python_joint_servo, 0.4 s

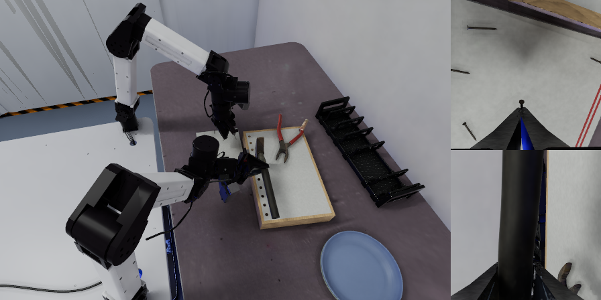R joints 48 105 48 40 53 107, 393 -62 134, 98 -9 -20, -19 9 -98, 21. L joints -23 106 77 -53 10 -35, 325 127 57, 3 -22 -97, 20 -95 22, 0. Camera 209 -374 719, 13 55 -82, 97 -23 0
right.servo_j([0.840, 1.835, 0.836, 0.701, 0.923, 1.876])
right.gripper.move(0.021)
left.servo_j([-0.407, 1.847, 1.341, -0.928, 0.181, -0.613])
left.gripper.move(0.000)

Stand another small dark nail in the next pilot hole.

right.gripper.move(0.000)
left.servo_j([-0.441, 1.712, 1.181, -0.657, 0.182, -0.426])
